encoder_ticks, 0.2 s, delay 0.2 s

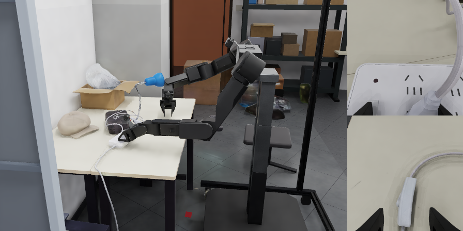R joints -54 36 68 -61 -23 70 -4, 446 -153 73, -11 75 -65, 99 14 0, 39. L joints 32 -6 -10 55 10 -9 -26, 650 166 46, 85 -21 -49, -24 -97 1, 50. Camera 137 1838 802, 13 -93 -34, -99 -14 0
1432,2463,2821,1349,1788,2848,2007,39,2412,1982,1936,2676,2160,1946,1754,50

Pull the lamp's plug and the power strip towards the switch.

1433,2470,2817,1339,1787,2849,2000,40,2415,1994,1928,2673,2149,1953,1754,44
